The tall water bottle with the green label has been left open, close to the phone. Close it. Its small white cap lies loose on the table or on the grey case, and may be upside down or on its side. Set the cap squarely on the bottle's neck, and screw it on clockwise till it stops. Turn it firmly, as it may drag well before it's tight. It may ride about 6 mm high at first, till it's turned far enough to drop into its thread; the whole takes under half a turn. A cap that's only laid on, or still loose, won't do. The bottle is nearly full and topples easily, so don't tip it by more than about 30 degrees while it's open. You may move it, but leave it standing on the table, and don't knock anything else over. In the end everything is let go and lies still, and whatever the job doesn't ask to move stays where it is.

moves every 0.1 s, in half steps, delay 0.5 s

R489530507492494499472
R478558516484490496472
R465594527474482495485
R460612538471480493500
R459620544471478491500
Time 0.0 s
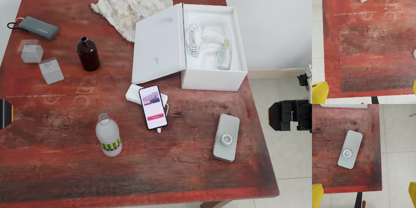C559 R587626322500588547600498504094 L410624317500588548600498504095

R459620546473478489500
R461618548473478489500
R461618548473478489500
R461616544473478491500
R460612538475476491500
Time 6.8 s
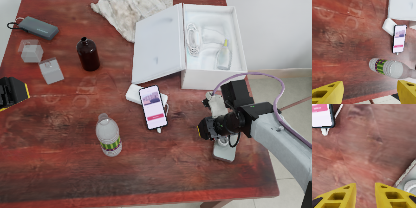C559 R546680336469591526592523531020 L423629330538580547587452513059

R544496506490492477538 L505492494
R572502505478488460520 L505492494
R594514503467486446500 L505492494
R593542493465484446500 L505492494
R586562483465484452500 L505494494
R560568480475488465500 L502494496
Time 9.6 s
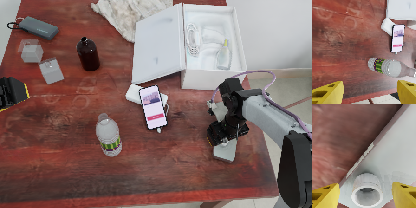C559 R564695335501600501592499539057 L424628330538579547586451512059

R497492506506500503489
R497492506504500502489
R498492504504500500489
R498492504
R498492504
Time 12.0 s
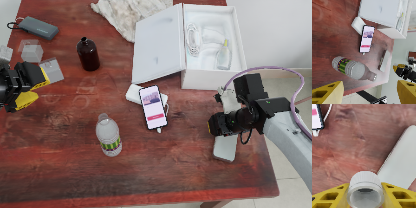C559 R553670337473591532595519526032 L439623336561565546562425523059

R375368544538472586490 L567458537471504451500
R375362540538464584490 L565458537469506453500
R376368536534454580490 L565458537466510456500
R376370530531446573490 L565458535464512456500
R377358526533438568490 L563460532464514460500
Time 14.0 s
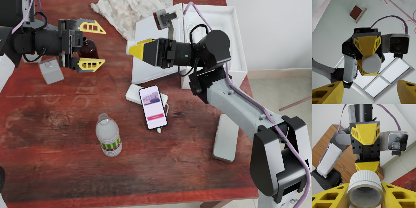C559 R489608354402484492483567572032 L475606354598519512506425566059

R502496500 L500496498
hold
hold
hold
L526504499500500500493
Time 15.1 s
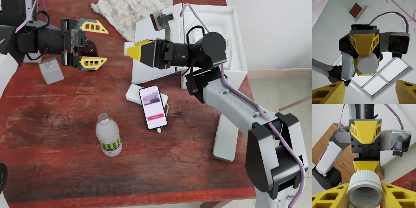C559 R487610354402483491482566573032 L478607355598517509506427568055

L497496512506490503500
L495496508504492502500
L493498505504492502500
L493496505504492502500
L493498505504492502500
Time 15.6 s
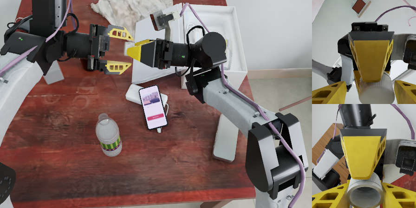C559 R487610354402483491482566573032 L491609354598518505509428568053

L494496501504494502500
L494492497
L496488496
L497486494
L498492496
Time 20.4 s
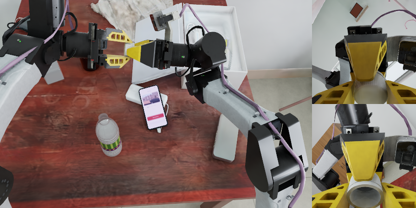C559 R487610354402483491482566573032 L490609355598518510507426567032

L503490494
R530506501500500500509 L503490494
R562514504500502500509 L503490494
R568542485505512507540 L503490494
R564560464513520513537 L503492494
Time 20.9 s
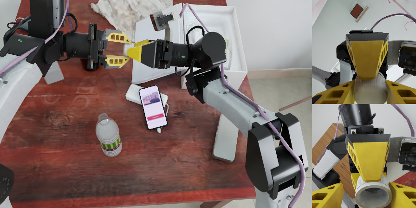C559 R487610354402483491482566573049 L489611356598519510507427568032

R527574436521528514520 L490500479501496512490
R493572427531536515500 L477510466498490524490
R475572425537542508500 L460522440494480544490
R469570429544548500500 L446524414492474558490
R474574439548552487500 L434528397491472567490
R477580447549556477500 L431538390488470575490
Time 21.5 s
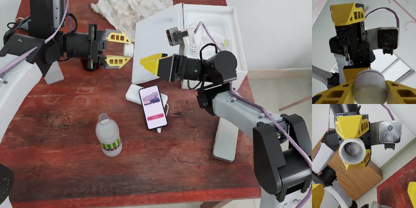C559 R497623353401483499487571570093 L489611356598519510507428569032

R477586453550554465500 L428560392484468579490
R476596455549552457500 L424580398478466582490
R480600462548548447500 L417588403475464584490
R484600464546544440500 L411582405475462584490
R487592471546538438500 L409574406478462582490
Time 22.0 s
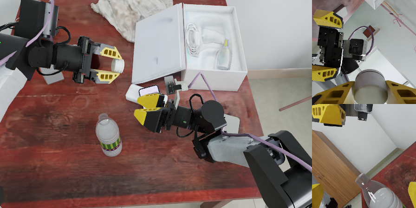C559 R492644335403485519506562578093 L482615345587545520516435574032

R491586473544534438500 L407566408478460580490
R496572481538526446500 L413554423483464569490
R501560488531522453500 L422546436486466559490
R506538501521516468500 L438530460492474541490
R506524505514510479500 L454518475495482528490
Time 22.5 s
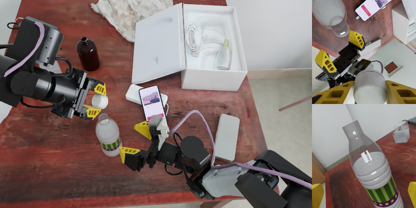C559 R486664321409505540540534585093 L473625325554581525530454584032

R506516505507504489500 L465508486498488516490
R502510500505502494500 L473506489499492512490
R498508498 L477504488497494510490
R498508496 L479504488497494508490
R496506496 L485502490497496506490
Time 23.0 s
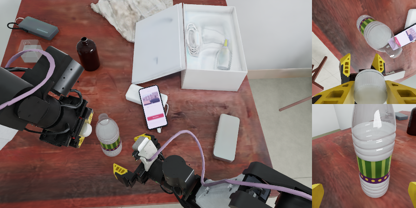C559 R485675316418521554556505583093 L464633313521595523530472591032

R496506496 L489502493
R496506496 L494500495
R496504498
hold
hold
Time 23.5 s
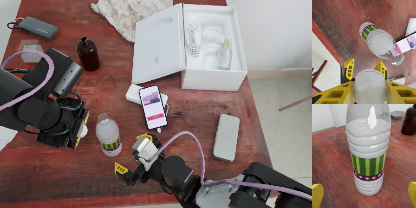C559 R486675317420522556558501581093 L461633313516596523527473592032

R500496500
hold
hold
hold
hold
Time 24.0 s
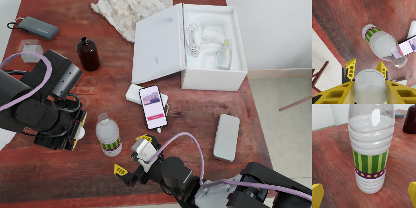C559 R485677316420523556557500582093 L460633312514596523527474593032

hold
R479506524502498504500
R459510548505498507500
R431508569507500509500
R418494578509500511500
R427478565509500513500
R443480550507498511500
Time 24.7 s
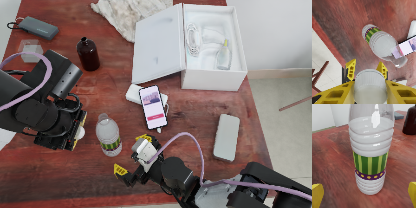C559 R485676316420522556557500582093 L460633312514596523527474593032

R467488533504500504500
R479494524
R490496517
R494500516
R497504514
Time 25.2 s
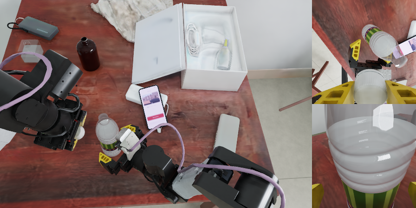C559 R472680327419518556557500582093 L460633312514596523527474593032

R497504512
R497502512
R497502512
R499502512
R501504508
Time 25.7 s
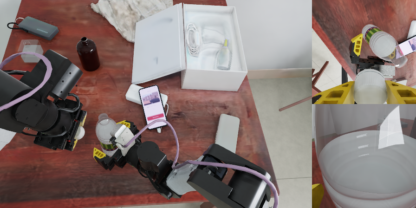C559 R469679329419515556557500582093 L460633312514596523527474593032

R502504504
hold
hold
hold
hold
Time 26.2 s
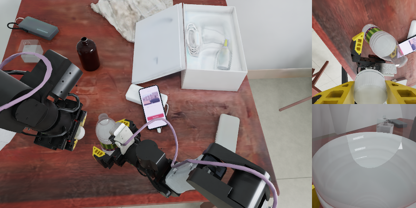C559 R468679330419515557557500582093 L460633312514596523527474593032

R500498500502500502460
R500498500502500502460
R500498500502500502465
R498496498500498502478
R500496500500500502478
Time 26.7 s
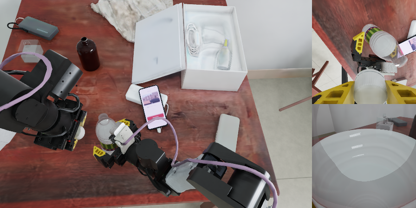C559 R468679330419516556557500582093 L460633312514596523527474593032

R498496498500500502478
R497490494506500499490
R493486489511500495490
R491480485519500492490
R490474481525500486490
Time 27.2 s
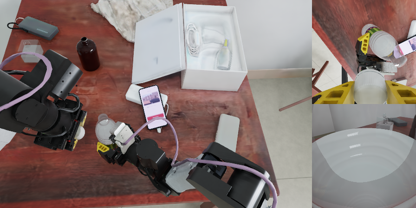C559 R468679331419516556557500582062 L460633312514596523527474593032

R488474479530502485490
R488472477530502483490
R488472477530502485490
R490472479530502485490
R492470481525502488490
R495470485523504490490
R499470492517504496490
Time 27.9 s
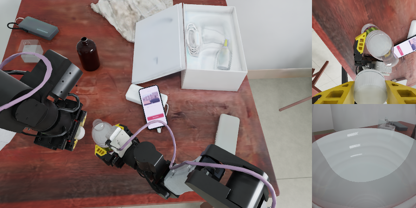C559 R467679328419516557555489582062 L460633312514596523527474593032

R500470496512504499490
R502470498508504501490
R504470500506506503490
R504470500506506503490
R504470502506504503490
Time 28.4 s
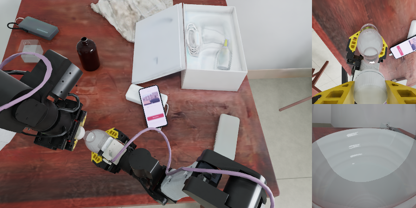C559 R464679325420515557552473581062 L460633312514596523527474593032

R504470502504504504490
R502470500503502506490
R500470500503502508490
R496470500505500509490
R494472499505498511490
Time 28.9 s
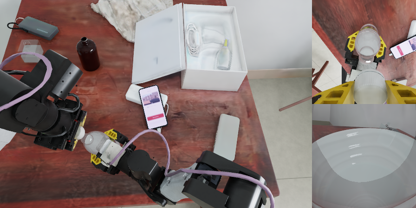C559 R464679324420516558552469580062 L460633312514596523527474593032

R494470499505498511490
R494472499505498511490
R494472499505498511490
R494474499505498509490
R494476499505498509490
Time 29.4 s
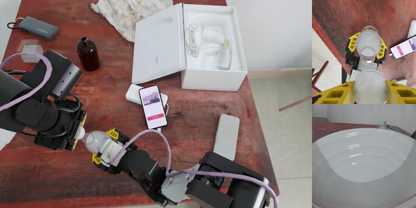C559 R466679325422518560553468578062 L460633312514596523527474593032

R494482497503498506490
R496488498
R496496498
hold
hold
hold
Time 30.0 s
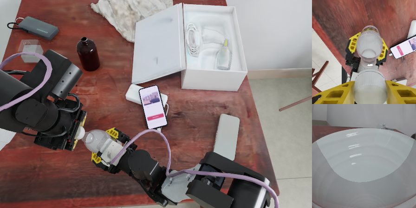C559 R465677325422515560554469578062 L460633312514596523527474593032

L504512502502500500490
L508524505504500498490
L511538507506500497490
L517534514511500495490
L518520518513498493490
L516512522513498493490
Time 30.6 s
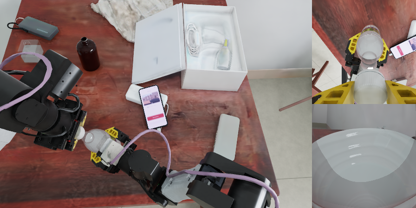C559 R465675325421513560555469578062 L460634312514596522527474593032

L514512523513498495490
L510514519511498495490
L508516517508498497490
R498496502 L505516513
R500494502 L505514509
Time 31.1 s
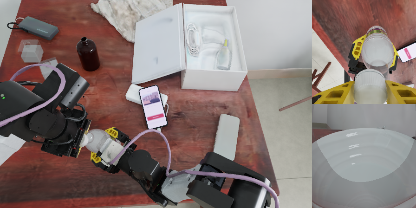C559 R465675325421513560554469578062 L461642311514597521528476593032

R502494504 L507514511
R502494504 L507516511
R502494504 L507512511
R500492504 L507510511
R500490504 L507508509505522507490
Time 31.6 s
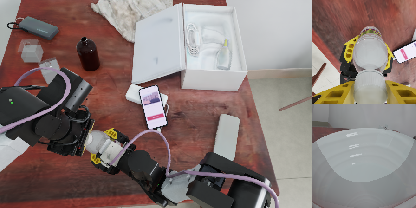C559 R465676324421514559553468579062 L463646313515596524527473592032

R500490504 L507508509509546513490
R498490502 L507508507510566519490
R498490502 L507510507512578521490
R498490502 L507510509514584523490
R498490502 L507510509514586523490
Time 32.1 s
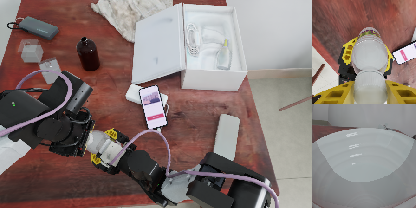C559 R465677324421516560553468579062 L463648314515596525527471592032

R498492502 L507512509514588525490
R498494502 L505512509514588525490
R498496502 L505514509514588525490
L503514508514588525490
L503516508514588525490
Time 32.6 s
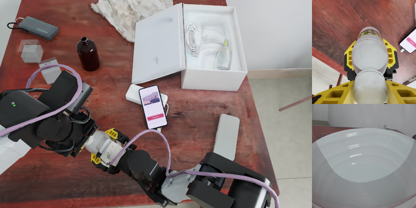C559 R465677324421515560553468578062 L463648314516595525561470573032

L505516509514588525490
L505516509514588525490
L505516509514588525490
L505514509514588525490
L505514507514588525490
